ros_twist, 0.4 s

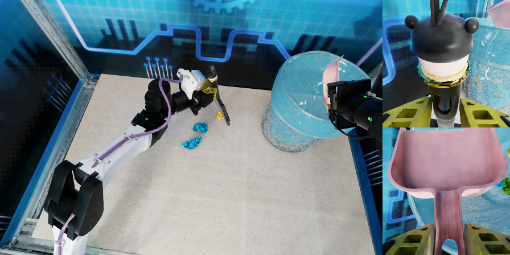R 522 -308 331, 75 1 -66, -63 -31 -71, 24. L 583 -11 241, 61 -79 -6, -79 -61 4, 23. Camera 174 -8 763, 45 7 -89, 13 -99 -1

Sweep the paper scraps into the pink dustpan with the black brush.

right_twist: {linear: {x: -0.018, y: 0.055, z: 0.023}, angular: {x: -1.05, y: -0.06, z: 0.93}}
right_gripper: {position: 0.000}
left_twist: {linear: {x: 0.013, y: 0.011, z: 0.024}, angular: {x: 0.00, y: -0.01, z: 0.03}}
left_gripper: {position: 0.000}
